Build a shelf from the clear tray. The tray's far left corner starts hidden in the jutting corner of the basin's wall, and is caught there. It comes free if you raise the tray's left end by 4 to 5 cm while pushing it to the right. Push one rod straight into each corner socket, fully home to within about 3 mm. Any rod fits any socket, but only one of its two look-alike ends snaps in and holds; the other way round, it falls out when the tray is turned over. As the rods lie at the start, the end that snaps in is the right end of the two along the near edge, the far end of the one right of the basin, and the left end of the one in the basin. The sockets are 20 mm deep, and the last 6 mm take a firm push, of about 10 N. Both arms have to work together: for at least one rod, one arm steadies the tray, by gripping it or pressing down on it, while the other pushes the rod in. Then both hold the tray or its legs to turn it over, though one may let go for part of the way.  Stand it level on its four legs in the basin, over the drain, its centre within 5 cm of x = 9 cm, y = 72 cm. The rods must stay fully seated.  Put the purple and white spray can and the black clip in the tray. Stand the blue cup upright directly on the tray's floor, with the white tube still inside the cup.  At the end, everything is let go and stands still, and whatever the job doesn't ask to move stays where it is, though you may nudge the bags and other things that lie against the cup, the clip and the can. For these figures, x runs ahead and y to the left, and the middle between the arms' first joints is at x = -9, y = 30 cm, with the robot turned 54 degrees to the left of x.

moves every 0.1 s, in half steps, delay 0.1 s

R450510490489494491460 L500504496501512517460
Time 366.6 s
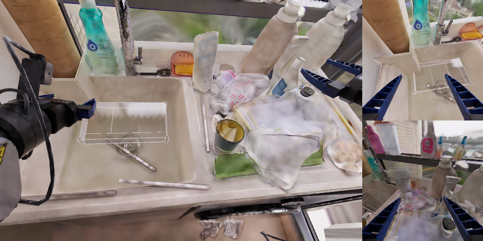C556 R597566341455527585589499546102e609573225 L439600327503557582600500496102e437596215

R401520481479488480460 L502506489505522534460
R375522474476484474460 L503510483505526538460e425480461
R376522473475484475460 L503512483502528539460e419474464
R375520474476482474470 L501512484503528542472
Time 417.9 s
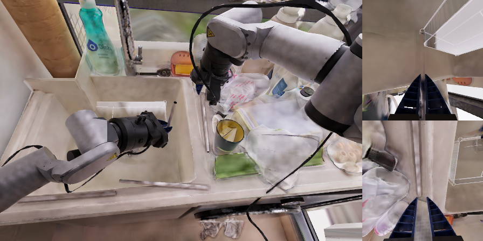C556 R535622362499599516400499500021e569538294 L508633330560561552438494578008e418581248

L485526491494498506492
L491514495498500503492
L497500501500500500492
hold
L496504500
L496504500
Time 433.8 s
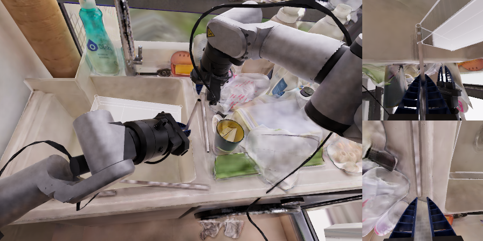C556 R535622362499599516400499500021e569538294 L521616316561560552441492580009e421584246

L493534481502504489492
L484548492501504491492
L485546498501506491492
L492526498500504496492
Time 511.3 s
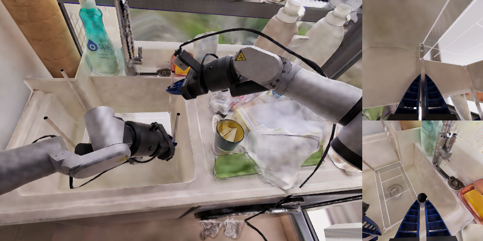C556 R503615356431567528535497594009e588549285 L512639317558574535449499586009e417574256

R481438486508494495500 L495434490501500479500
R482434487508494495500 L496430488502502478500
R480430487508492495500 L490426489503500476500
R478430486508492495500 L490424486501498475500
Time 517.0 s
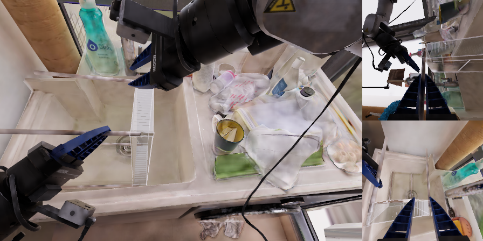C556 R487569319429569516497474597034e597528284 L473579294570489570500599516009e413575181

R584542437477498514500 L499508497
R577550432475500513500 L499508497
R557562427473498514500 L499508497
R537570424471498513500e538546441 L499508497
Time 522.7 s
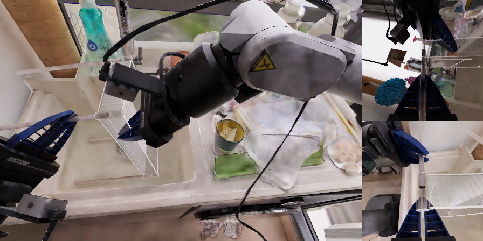C556 R477582293435575492494505600005e587535289 L457568297551481584530595503009e418572173

R459452513510498480500e416452533 L454494509483478466500e546504475
R462456512510498480500e419448525 L460498508482480465500e539502479
R466460510508500484500 L465504507481484470500
R471468505505500484500 L475508503481490470500
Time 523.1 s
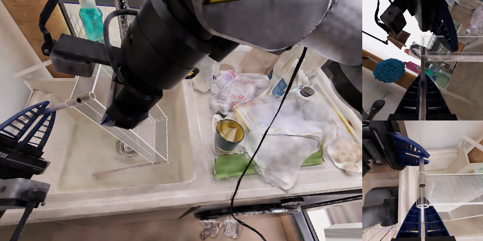C556 R471574296447585496494501600005e571525294 L449568299534482592553585497009e424572169

R473476502503500488500 L480514502482492472500
R473480502504500490500e458450500 L483516501481492477500
R478484501501500494500e469450497 L486516501482492480500
R480488502502500497500 L488516500485494482500
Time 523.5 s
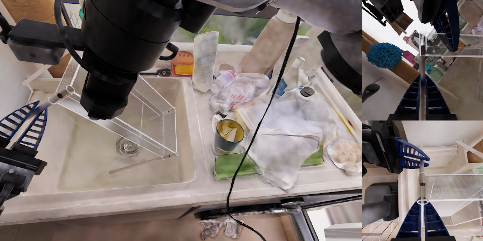C556 R467572296455589497494500600005e562518295 L444570300525489596567574491009e424570167

R487492502 L495512497493498489500
R491494499 L499506497
R493494500
R494492501
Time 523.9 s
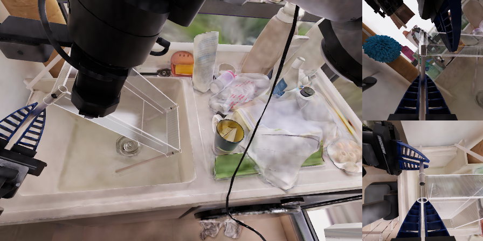C556 R466572296456590498494500600005e560515295 L443571300524490597570570490009e424569166

R494492501
R496492500
R496492500
R494492501
R494492501
R494492501
R494492501
R490494501502500501500 L497508501494496491500
R485494502501500498500 L492516502488494485500
R480500502 L489524503484494481500
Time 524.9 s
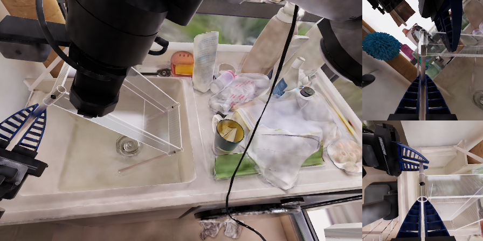C556 R465571297457590498494500600005e558514295 L443573300521493598575565488009e424568166

R479504504499500497500e475476494 L489530503482494480500
R479512504502500497500e475476494 L491540504479494477500
R479514508 L491544506478494475500
R476524509 L489554510475494475500
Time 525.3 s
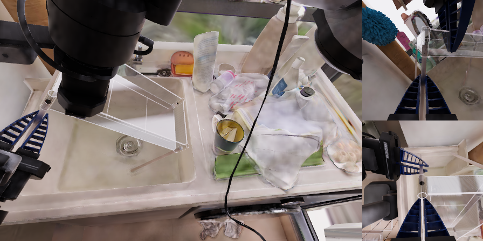C556 R461574297460591498494499600005e553513294 L441581301516505599586549483009e421568167

R472532511 L488560512475496475500
R467542515499500502500 L484568514474498474500
R463546517499500506500 L482572517473500476500
R462554519499500509500 L483578520473500479500
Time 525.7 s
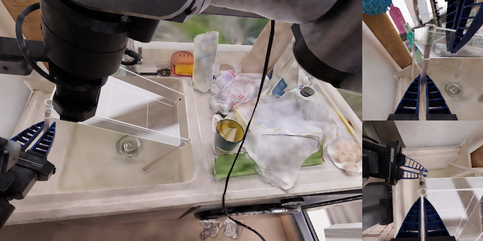C556 R455582300457590498494499600005e548517294 L438595303517520596594527478010e414567172

R467564519499500506500 L483582520473502479500
R469568521499502506500 L484580523475504480500e434488561
R471570520498502508500 L484576523477504484500
R477566519498500508500 L487570520481506488500
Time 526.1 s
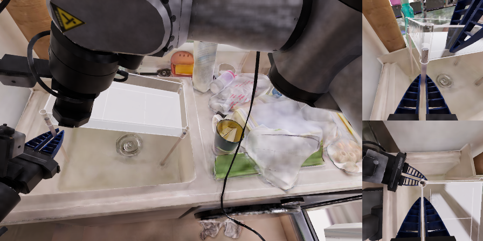C556 R446594304451587497493499600006e545525294 L434612307523535591596507473009e403566182

R481562519499502506500 L490562520481506488500
R494540513 L493532515490502494500
R504518505 L498504508
R508510502 L500494504
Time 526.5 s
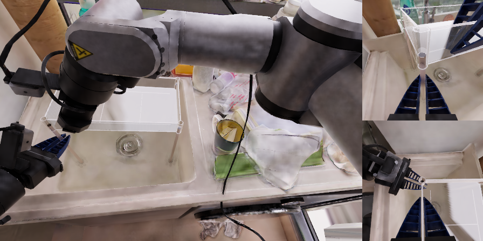C556 R443600306448585497494500600005e543531293 L433621309527541587596499471009e397565190

R508508502 L497494505
R507508504 L497494505
R507508504 L498494503
R510508504 L500494504
R510508504 L500494504
R510508504 L500494504
R510508504 L500494504
R510508504 L500494504
R510508504 L498494503
R507508504 L498494503
R507508504 L498496503
R505510503 L498500503
R505512503 L495504504
R503514502500500496500 L495508504501502498500
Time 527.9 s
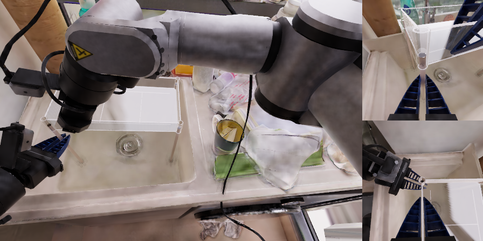C556 R443600306448585497494500600005e542531293 L433621309527541587596499471009e397565190

R502514501 L494510501
R502514501 L493510500501500498500
R503512502500500496500 L496510500
R503512502 L496508500499498497500
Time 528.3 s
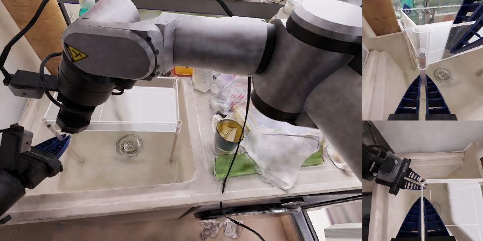C556 R442602306449586497494500600005e541532293 L433623309528540587596498470009e397565190

R504510500500500496500 L494506501
R506508501 L494504501
R506506501 L496504500
R507506500 L496502500
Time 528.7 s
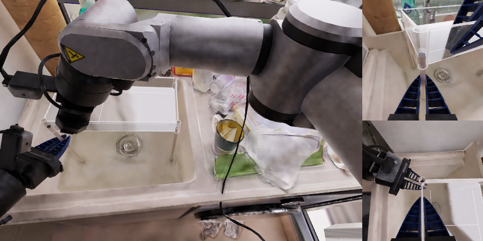C556 R442602306449586497494499600005e540532293 L432623309528540587596497471009e397566190

R507506500 L496502500
R507506500 L496502500
R507506500 L496502500
R507506500 L496502500
R506506501 L496502500
R506506501500500496526 L497502501500500500521
R506506501500500496526 L497502501500500500521
R498500496500500500516 L500500500500500500514
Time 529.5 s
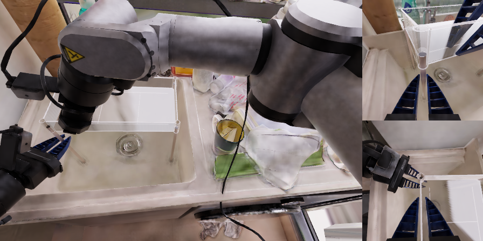C556 R443603307451587498494499600021e540532293 L432623309528540587596497471021e397566191

R496498495
R496498495
R495498497
R495498497
R495498497
R496498495
R525456497 L491486469
R556414501 L482470435
